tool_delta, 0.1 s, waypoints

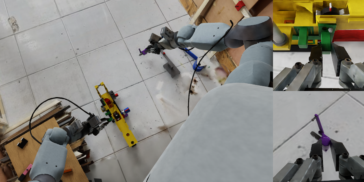R 53 1120 621, -62 77 17, 27 0 96, 14. L -141 1126 220, 65 65 39, 52 0 -85, 14. Camera 1181, 0 95 32, 100 0 0

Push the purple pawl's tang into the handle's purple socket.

R507494497501501499486 L501499500500501500486
